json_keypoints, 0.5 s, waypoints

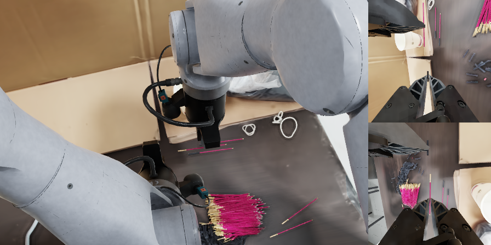R 385 -79 98, -29 0 -96, 96 -1 -29, 1. L 369 25 94, 70 0 -71, -71 0 -70, 4. Camera 100 7 845, 41 -6 -91, -16 -99 0
{"right": {"points": [419.0, -79.3, 213.5, 374.8, -79.2, 101.4, 394.5, -79.3, 95.5]}, "left": {"points": [284.9, 25.1, 179.7, 360.8, 25.3, 85.9, 377.7, 25.2, 102.6]}}

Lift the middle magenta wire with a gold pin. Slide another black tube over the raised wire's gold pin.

{"right": {"points": [419.5, -78.0, 213.7, 375.6, -78.2, 101.6, 394.8, -78.3, 95.9]}, "left": {"points": [289.0, 5.7, 179.9, 366.3, 5.7, 87.6, 380.5, 5.7, 101.6]}}
